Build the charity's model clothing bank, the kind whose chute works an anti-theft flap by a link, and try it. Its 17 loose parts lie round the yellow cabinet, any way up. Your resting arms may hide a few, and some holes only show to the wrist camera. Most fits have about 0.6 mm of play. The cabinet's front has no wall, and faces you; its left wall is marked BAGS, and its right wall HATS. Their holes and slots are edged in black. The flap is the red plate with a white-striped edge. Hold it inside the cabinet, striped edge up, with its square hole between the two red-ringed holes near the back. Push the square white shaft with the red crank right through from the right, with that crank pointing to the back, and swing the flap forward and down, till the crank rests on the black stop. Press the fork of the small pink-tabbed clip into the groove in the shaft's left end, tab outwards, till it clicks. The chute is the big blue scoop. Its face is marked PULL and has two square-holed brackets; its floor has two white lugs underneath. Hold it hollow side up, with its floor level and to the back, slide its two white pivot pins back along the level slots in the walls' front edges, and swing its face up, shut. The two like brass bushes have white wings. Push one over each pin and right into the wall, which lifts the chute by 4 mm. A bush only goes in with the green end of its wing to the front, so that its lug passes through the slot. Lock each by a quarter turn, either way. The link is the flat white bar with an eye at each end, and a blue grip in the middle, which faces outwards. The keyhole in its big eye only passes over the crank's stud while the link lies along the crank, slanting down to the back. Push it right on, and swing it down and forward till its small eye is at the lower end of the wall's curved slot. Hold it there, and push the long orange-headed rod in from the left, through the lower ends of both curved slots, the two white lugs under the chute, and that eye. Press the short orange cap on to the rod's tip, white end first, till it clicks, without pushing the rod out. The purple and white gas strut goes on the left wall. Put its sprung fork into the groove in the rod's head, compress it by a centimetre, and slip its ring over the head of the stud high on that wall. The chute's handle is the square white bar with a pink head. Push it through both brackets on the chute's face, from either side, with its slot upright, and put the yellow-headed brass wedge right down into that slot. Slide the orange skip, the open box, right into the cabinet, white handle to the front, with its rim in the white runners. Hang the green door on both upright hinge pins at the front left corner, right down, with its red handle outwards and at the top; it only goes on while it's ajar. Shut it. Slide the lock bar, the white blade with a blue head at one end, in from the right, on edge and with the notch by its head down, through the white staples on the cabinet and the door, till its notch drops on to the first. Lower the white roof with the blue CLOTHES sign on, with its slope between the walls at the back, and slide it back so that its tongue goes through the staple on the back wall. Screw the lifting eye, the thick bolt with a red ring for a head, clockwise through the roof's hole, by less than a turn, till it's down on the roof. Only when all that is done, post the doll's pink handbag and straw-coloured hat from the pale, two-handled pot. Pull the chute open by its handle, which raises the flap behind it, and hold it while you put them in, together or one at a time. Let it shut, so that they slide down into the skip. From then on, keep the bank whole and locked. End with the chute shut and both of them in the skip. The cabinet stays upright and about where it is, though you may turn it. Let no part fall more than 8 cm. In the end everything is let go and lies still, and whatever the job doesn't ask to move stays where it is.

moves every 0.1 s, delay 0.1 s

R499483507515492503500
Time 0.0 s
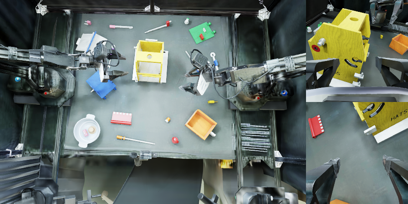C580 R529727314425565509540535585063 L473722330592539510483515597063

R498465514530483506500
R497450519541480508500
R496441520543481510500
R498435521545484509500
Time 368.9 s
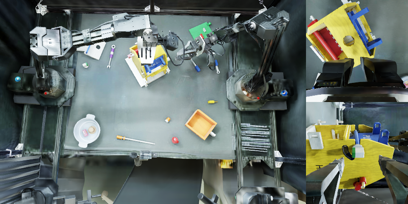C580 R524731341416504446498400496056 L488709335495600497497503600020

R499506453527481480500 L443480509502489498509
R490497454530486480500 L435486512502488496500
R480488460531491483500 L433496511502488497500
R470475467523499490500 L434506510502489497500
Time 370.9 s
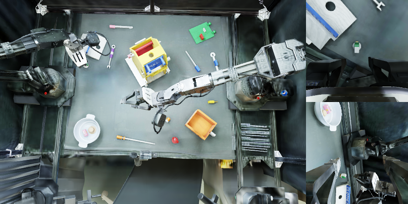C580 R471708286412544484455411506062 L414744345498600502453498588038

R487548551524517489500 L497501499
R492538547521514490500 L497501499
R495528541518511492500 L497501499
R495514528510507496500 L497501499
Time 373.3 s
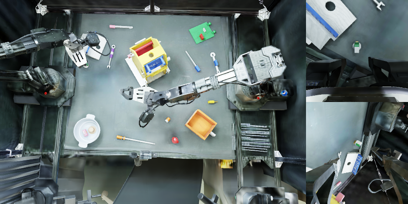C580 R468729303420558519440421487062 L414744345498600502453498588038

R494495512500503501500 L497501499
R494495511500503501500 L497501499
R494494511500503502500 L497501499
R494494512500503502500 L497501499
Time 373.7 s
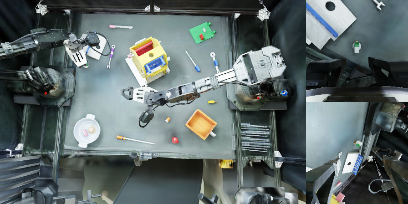C580 R468729303421558519440421487062 L414744345498600502453498588038

R494495511500503502500 L497501499
R495495511500503501500 L497501499
R495497511500503501500 L498501499
R495496511500503501500 L497501499
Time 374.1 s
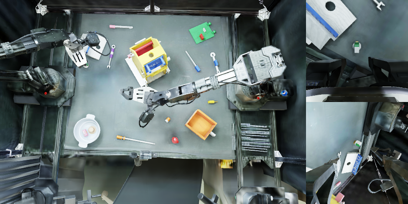C580 R468729303420558519440421486062 L414744345498600502453498588038

R495495511500503501500 L498507498
R495496511500503501500 L498512498
R494495510 L498514497
R494495510500503502500 L498512497
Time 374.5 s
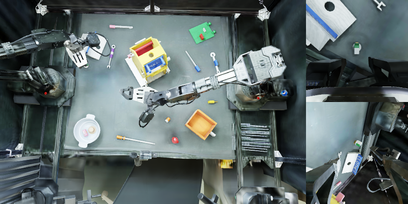C580 R468729303421558519440421486062 L414746345499600502453498588038

R494495510500503502500 L498511497
R495497511500503501500 L498511497
R495496510 L498511496
R495496510 L499510497
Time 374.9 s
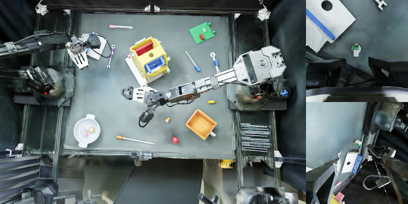C580 R468729303420557519440421486062 L414750345499600502453498588038

R495497510 L499507497
R495496510 L498504497
R495496511 L497502498
R495496510 L497502497
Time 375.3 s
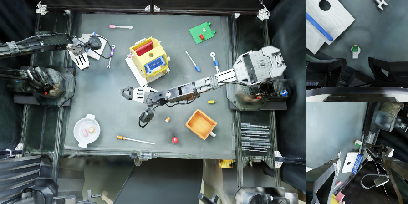C580 R468729303420557519440421487062 L415751345499600502453498588038

R495496510 L497502498
R495496510 L497502497
R497498507 L497502498
R498500506 L497502498
R498499504 L497502497
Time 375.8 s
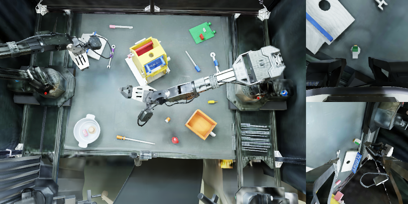C580 R467728305420557520440421487062 L415751345499600502453498588038

R499499503 L497502497
R499498504 L497502498
R499497503 L497502498
R499498504 L497501497
R499498503 L497501498
R499498503 L497502497
R499499502 L497501498
L497502498
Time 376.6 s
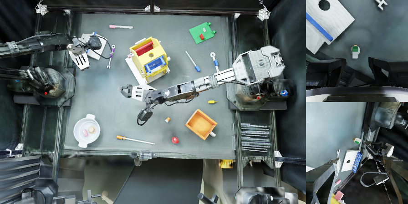C580 R467728305420557520440421488062 L415752345499600502453498588038

L497502497
L497501498
L498501498
L497502497
L497501498
L497501498
L497501498
L497501498
L497502498
L496511497499501501500
L495519497
L496521497499501502500
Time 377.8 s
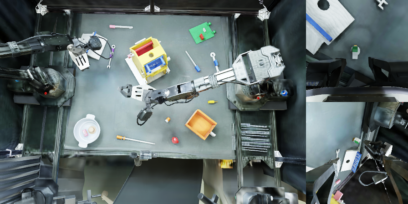C580 R467728305420557521440421488062 L415753344499600502453498588038

L496515497
L496512497
L495512497
L496512497
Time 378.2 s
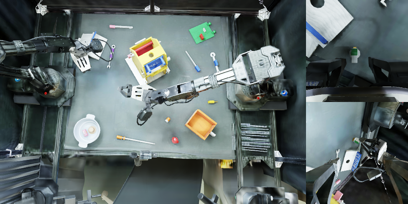C580 R467728305420557521440421488062 L414758344498600502454498589038

L496511498
L496510498
L497509498
L497509497
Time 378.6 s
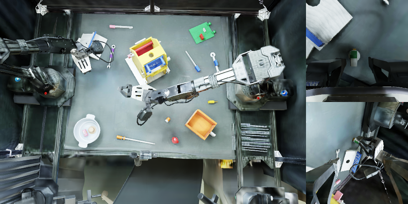C580 R467728305420557521440421488062 L414762344498600502454498589038

L496507498
L496504498
L496502498
L496501497
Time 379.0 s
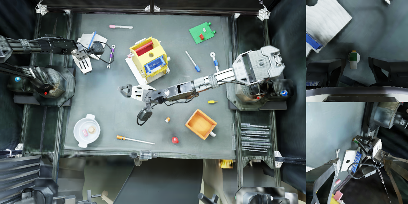C580 R467728305420557521440421488062 L414763344498600502454498589038

L495502497
L496501498
L496501498
L497501498
L496501497
L496501498
L497501498
L496501498
L496501497
L496501498
L496501498
L496501498
L496501497
L496501497
L496501498
L496501498
L497501498
L496501498
L496501498
L496501498
L497501498
L497500499499500501462
L499500500499500500462
L499500500500500500476
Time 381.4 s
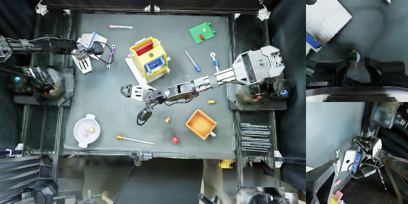C580 R467728305420557521440421488062 L414764344497600501454498589018

L500499500500499500489
L500499500500499500489
L499500500500500500489
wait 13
R519497519506515496500 L500494500
R539492536513530492500 L500488500
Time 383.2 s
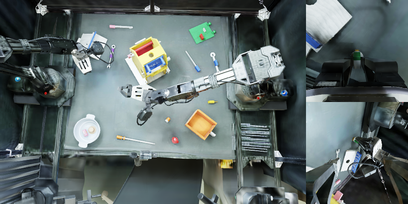C580 R467728307421557523440421489062 L414763344497600501454498589012

R556487536516535489500 L500479500
R562480523515533489500 L501473500
R541482509509520494500 L509477500501505495490
R519487502504508498500 L515484498501511491490
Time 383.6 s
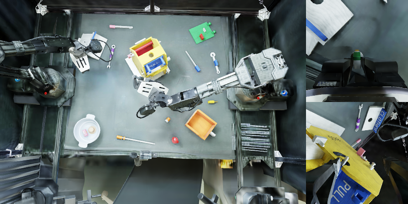C580 R485727319446559560427431502062 L413757344497600501455498589012

R504491499 L526496498504520485490
R500492498 L535504497507527480490
R500493497 L538507496511530479490
R499492497 L537507496514530479490
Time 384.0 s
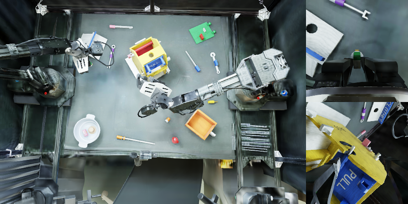C580 R488726320450559563426433504062 L422756344517598506479498598012

R499493497 L537504498517529480490
R499491497 L536502499519528481490
R499491497 L535497501522526483490
R499491497 L533495502524524485490
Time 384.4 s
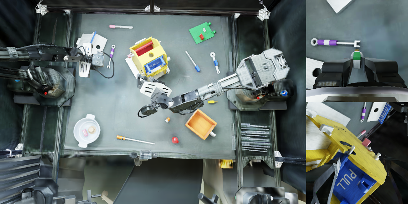C580 R488726320450559563426433504062 L436756345544588515514477596012

R499492497 L534491501527523486490
R499491497 L534489501529522487490
R499492497 L535485497531520488490
R499491498 L537482493531517488490
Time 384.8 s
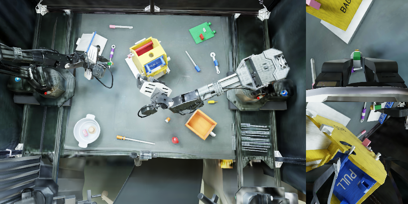C580 R488726320450559563426433504062 L448752346565571526533442574012

R499493497 L541479486532514487490
R499492497 L543477481532513486490
R499492497 L545475468532509484490
R499492497 L546472461530505481490
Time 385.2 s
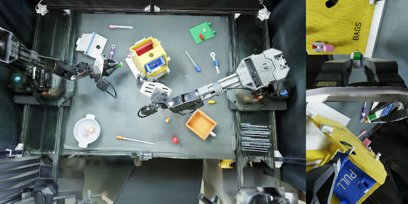C580 R488726320450559563426433504062 L463745342580547537534414538012

R499492497 L538473447528500477490
R499493498 L528475442525495474490
R499496498 L517482456517494480490
R499496498 L510488476510494486490
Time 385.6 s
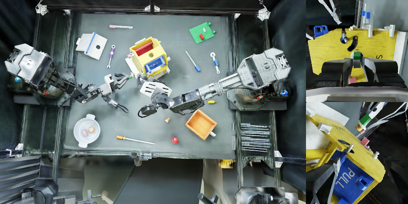C580 R488725320449559563427432504062 L476736324588511546510401506012

R499497498 L508495496504495493490
R500498499 L508497501502498496490
R500497499 L506498501
R499498499 L503497502
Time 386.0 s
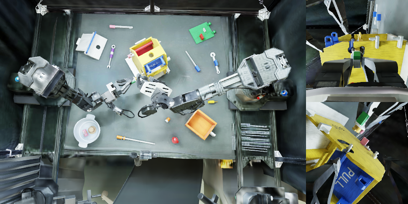C580 R488725320449559563427432504062 L479734321587501550501400500012

L502497500
L501497499
R499498499 L501497499
R499498498 L501498499
L501497499
L501497500
L501497499
L501497499
L500497500
L501497499
L501497499
L501498499
L501497499
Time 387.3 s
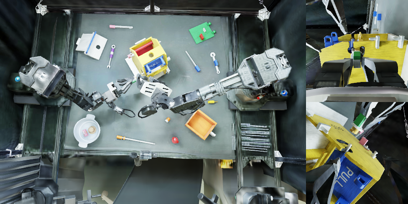C580 R488724319448558563427432504062 L479734322587501550501400500012

L500498499
L500498499
L500498499
L500497499
L501497499
L500498499
L500498499
L500498499
L500497499
L500497499
R495488503498502504460 L501498499
R492475506497504507460 L500497499
R485455506494506512460 L500497499
R481442506491507515471 L500498499
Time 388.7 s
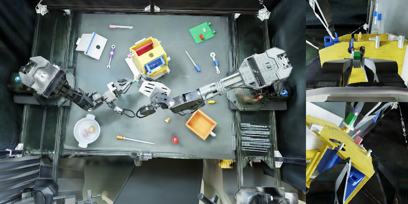C580 R486719319446557562431428506024 L479734322587501550501400500012

R482435509490507517484 L500498499
R484433510490507517500 L501497499
R489432512489507517500 L501497498
R492431513488507517500 L500498499
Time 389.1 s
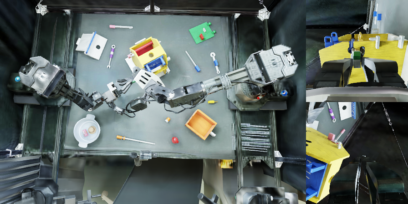C580 R479696320440553560447418519000 L479734322587501550501400500012

R495431515487507517500 L500497499
R499431516487507516500 L500497499
R504432519486508516500 L500497499
R508432520485507515500 L500498500
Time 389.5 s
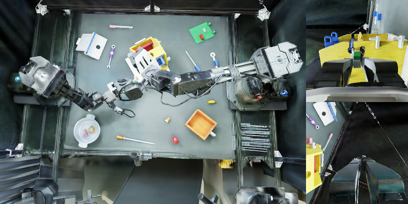C580 R478672324435549558465413535000 L479734322587501550501400500012

R513436522482507514500 L500498499
R516441524479507512500
R516463523474505505500
R515484522469503498500 L500498499
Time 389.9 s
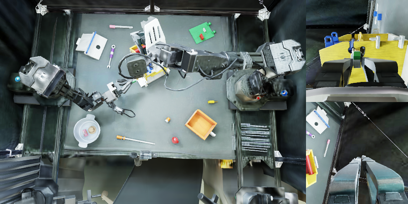C580 R482651330431551552481419556000 L479734322587501550501400500012

R507521516472501489500
R497549510477499483500 L501499499
R492567503483497479500
R493572500485497478500
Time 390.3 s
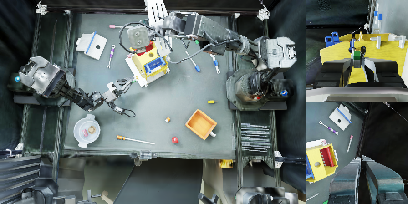C580 R486657336440572534474442577000 L479734322586500550500400500012

R497574501488498478500
R500578501489499477500
R505578502490500478500
R508578502491500478500
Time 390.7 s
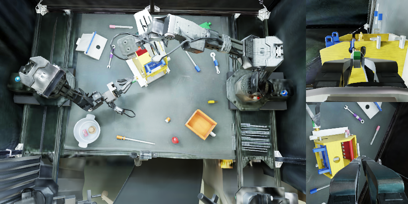C580 R485680335459589522459461583000 L479734322586500550500400500012

R509572500492500480500
R510567501493500481500
R507551501495500488500
R504537503497501494500
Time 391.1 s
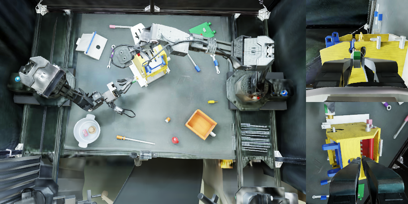C580 R488701334478597514452477585000 L479734322587500550500400500012

R502527503498501497500
R501522502
R501515503
R502510502
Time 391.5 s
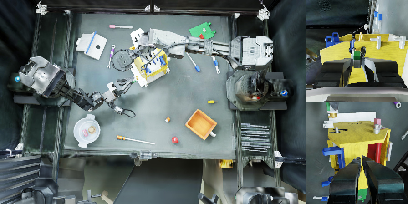C580 R488708334481597513451479585000 L479734322587500550500400500012

R502508503
R502507502
R501505503
R501506502
R501506502
R501505503
R501506503
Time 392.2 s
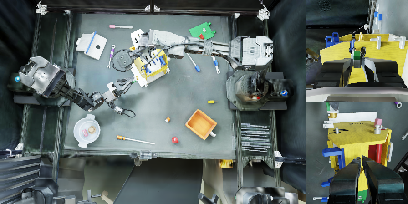C580 R488709334481597513451479585000 L479734322587500550500400500012

R501505503
R501507501
R501506501
R501506502
R501506501
R501506501
R501505501
R501505501
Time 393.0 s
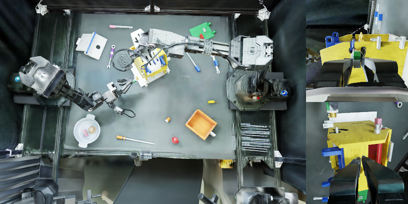C580 R489709335482598513451480585000 L479734322587500550500400500012

R500504501
R500503500
R500503501
R500503501
R501502501
R500503501
R500503501
hold
R500503499
R500504500
R500505501
R500506500
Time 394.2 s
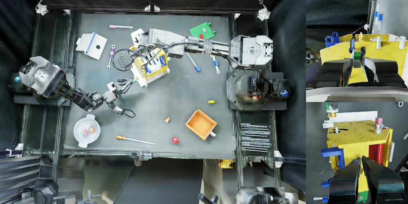C580 R489710335482598512452480585000 L479734322587500550500400500012

R500507500
R500507501
R501506500
R500506500
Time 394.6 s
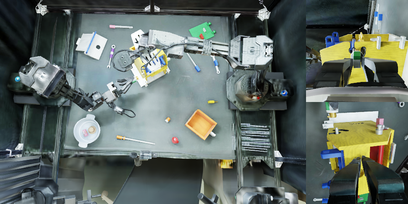C580 R489712335482598512451480585000 L479734322587500550500400500012

R500506500
R500506501
R501507500
R500508499
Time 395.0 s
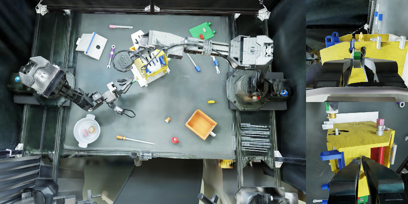C580 R488713335482598512452480585000 L479734322587500550500400500012

R501507499
R501507500
R501508500
R501509500
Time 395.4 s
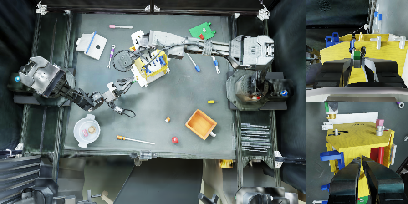C580 R488713335481597512452480585000 L479734322587500550500400500012

R501509500
R501510501
R501511500
R501512500
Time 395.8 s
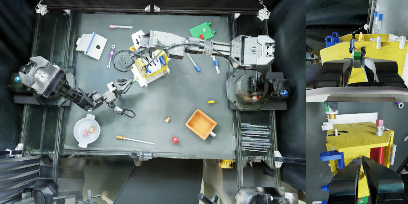C580 R488713335480597512452479585000 L479734322587500550500400500012

R501512500
R501512500
R501513500
R501513500
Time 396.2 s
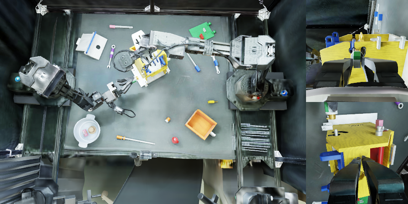C580 R488713335480597512452479585000 L479734322587500550500400500012

R501514499
R501514500
R501514500
R502513500
R502514500500500497500
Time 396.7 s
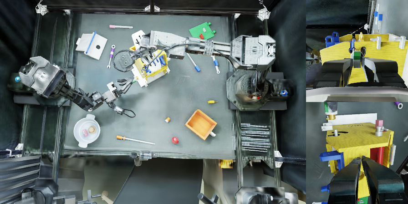C580 R488713335479597513452479585000 L479734322587500550500400500012

R502514499499500497500
R501514500499500497500
R502515500499500496500
R502515500499501496500 L501496502500498500490
R502515500499501496500 L502493504500496498490
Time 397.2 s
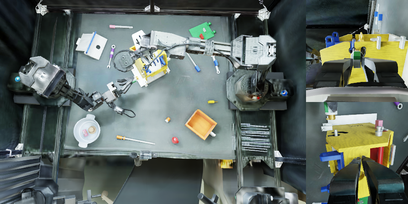C580 R488713335479597513452479585000 L479734322586500550500400500012

R501514500500500497500 L503492505500496498490
R502515500499500497500 L504494505501496499490
R501515500500500497500 L506497506
R501515500499500497500 L507499507
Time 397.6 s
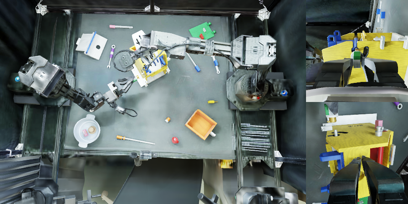C580 R488713335479597513452478585000 L480732323585499553499400500012

R502514500499500496500 L506501506
R502516500499501496500 L504502504
R501515499499500497500 L502502502
R502516500499500496500 L502502501
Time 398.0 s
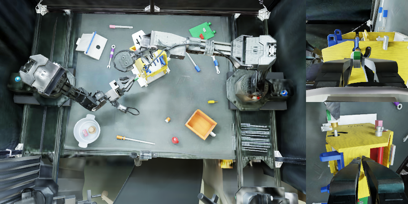C580 R488713335479597513452478585000 L482732324584498554498400500012

R502516500499501496500 L501503501
R502516500500500496500 L500502502
R502516500499500496500 L500503502
R502517500499500496500 L500502502
R502516500499500496500 L501502501
R502517500499500496500 L500503502
R502517500499500496500 L500503502
R502516500499501496500 L501502502
R502516500499500496500 L500502502
R502517499499500496500 L500503502
R502516500499501496500 L500502502
R502516500499500496500 L500502501
R502516500499500496500 L500502502
R502516500499500496500 L501502501
R502515500500501496500 L500502502
R502515500499500496500 L500502501
R502515500499500496500 L501502501
R502515500499500496500 L500502501
R502515500499500496500 L500502502
R502515500499500496500 L500502501
R502516500499500496500 L500502501
R502515500499500496500 L501502501
R502516500499500496500 L501503503501500502490
R502516500499500496500 L501504503
R502516500499500496500 L500504503
R502516500499500496500 L499503503
